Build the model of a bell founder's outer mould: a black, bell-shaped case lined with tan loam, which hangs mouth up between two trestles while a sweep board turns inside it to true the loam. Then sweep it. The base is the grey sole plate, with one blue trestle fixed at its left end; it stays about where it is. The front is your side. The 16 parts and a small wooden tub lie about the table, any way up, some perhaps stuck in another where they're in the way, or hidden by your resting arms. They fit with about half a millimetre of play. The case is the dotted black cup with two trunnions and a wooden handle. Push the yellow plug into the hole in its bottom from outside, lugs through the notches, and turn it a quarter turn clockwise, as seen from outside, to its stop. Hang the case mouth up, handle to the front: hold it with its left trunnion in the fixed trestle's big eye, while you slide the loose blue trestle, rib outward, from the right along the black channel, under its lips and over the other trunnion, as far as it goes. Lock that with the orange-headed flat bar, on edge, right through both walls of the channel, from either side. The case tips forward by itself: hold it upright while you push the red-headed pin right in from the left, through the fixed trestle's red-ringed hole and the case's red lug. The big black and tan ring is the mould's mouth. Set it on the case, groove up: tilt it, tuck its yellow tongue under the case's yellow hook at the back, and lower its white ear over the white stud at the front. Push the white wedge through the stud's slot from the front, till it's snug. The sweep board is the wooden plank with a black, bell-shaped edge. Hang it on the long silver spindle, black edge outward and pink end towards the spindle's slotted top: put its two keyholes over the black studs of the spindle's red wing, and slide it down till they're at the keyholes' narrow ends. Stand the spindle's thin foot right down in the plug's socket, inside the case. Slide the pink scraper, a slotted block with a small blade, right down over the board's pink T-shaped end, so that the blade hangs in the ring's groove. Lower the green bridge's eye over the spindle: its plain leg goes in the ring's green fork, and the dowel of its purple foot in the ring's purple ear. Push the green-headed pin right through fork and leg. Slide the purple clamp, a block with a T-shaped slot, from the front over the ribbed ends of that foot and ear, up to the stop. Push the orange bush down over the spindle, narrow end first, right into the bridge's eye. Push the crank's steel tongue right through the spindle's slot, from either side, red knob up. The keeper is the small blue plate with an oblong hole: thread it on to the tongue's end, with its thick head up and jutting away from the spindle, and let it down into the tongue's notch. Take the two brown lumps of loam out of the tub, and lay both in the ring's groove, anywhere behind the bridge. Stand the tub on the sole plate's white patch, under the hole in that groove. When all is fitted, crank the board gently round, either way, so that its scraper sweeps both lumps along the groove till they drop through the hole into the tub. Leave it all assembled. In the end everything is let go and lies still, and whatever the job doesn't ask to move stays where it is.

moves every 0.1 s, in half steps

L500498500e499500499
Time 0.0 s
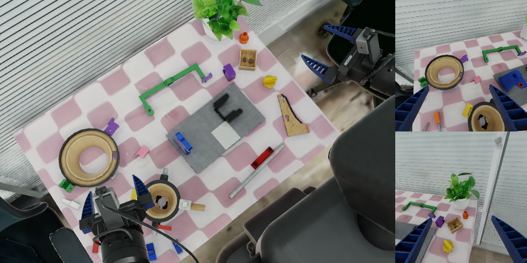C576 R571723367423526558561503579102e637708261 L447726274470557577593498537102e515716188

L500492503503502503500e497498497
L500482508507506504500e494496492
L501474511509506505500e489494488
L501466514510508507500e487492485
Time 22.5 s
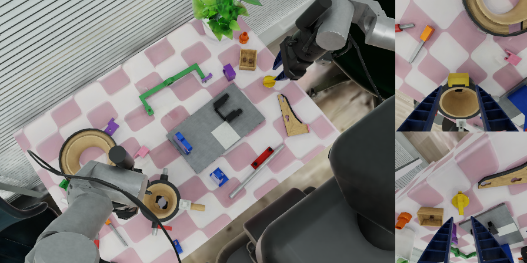C576 R554765362474597497508499400030e633684337 L455759270499600500514500599056e452636231

L501536499
L500528500
L500522500
L500516500
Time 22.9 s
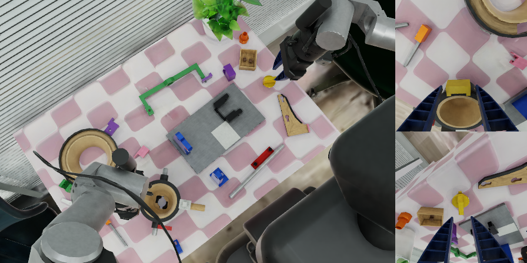C576 R554765362474597497508499400030e633684337 L455764270499600500514501599056e452639234

L500510500
L500504500501500499460
L501502501503500500460
L500500503501500501460
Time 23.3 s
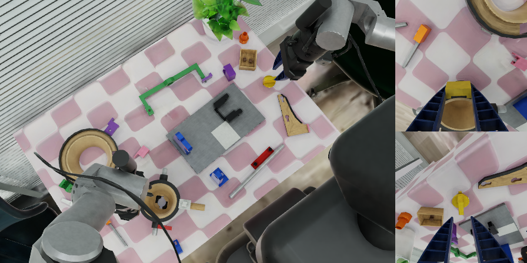C576 R554765362474597497508499400030e633684337 L455765270499600500514500599038e452640234

L501500501500500500463
L501500501501500499463
L501500501501500499463
hold
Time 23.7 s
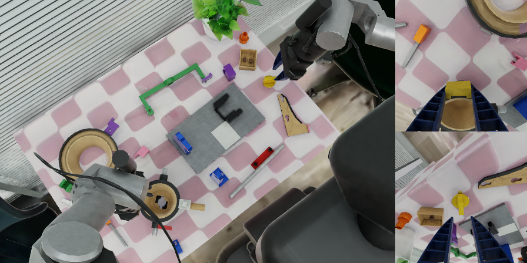C576 R554765362474597497508499400030e633685337 L455765270499600500514500599038e452640234

hold
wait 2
R497520500500498500500
R494540500503494500500
R491542498
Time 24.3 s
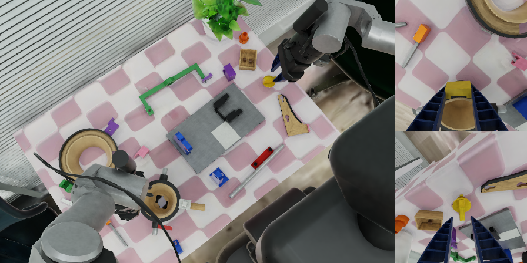C576 R553769362475597497511500401030e631687337 L455765270500600500514500599038e452640234

R491534498
R493526499
R493520499
R493514499
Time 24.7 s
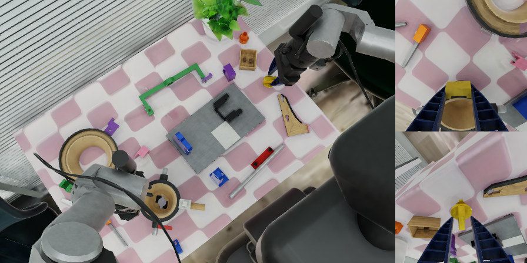C576 R552775362475597497511500401030e629689336 L455765270500600500514500599038e452640234

R494508500
R496504502499500501470
R499500501500500500470
R497498500500502500484
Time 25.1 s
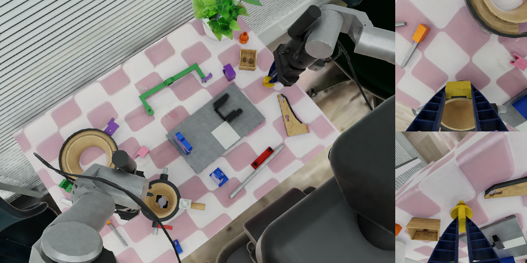C576 R552776362475597497511500401011e628690336 L455765270500600501514499599038e452640234

R497498500500500500490
R499498499500500503490
R499500499500500503490
hold
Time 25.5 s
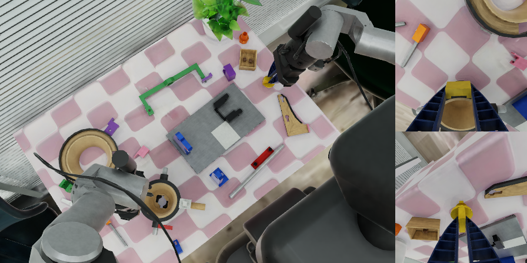C576 R552776362474597497511500401011e629690336 L455765270500600501514499599038e452640234

hold
hold
hold
R500490500 L500492500
R500482500 L500486500
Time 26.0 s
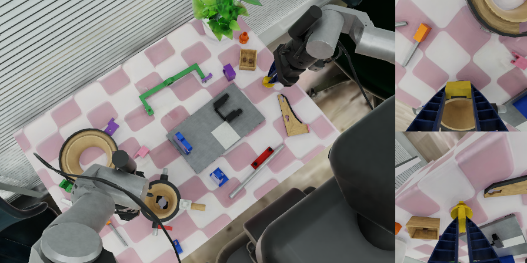C576 R551775362474597497511500401011e630689336 L455764270500600500514500599038e452639233

R494458497500498506490 L504466496498496496490
R491440492499494513490 L509450490495494490490
R481416483499486528490 L526434475490484478490
R472402475499480543490 L542422460484476464490
